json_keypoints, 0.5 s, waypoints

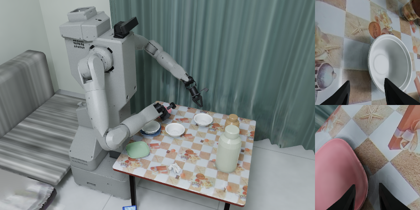R 329 171 46, 9 69 -72, 73 -54 -42, 30. L 549 326 88, 62 -39 -68, 1 -86 50, 45. Camera 856 -1445 1303, -29 77 -56, 94 35 0
{"right": {"points": [318.0, 87.9, 132.3, 310.9, 184.4, 57.1, 347.5, 157.5, 35.8]}, "left": {"points": [474.8, 372.3, 170.0, 549.1, 297.5, 104.2, 548.2, 353.6, 71.4]}}

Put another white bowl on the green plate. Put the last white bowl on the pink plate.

{"right": {"points": [326.0, -6.4, 170.8, 345.0, 95.9, 102.5, 379.1, 48.2, 72.4]}, "left": {"points": [474.7, 372.1, 170.1, 549.1, 297.0, 104.4, 548.2, 353.9, 71.3]}}
